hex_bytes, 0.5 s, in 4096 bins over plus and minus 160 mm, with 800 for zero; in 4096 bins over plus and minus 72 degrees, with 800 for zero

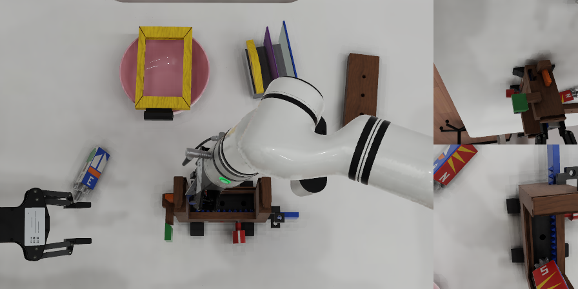R -27 820 164, -29 96 -1, -3 -2 -100, 28. L -179 744 100, 88 46 9, -4 -11 99, 39. Camera 950, 0 96 27, 100 0 0

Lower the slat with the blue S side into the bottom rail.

7FB8057AF7FF7FF801FFF8008008008008008005C9
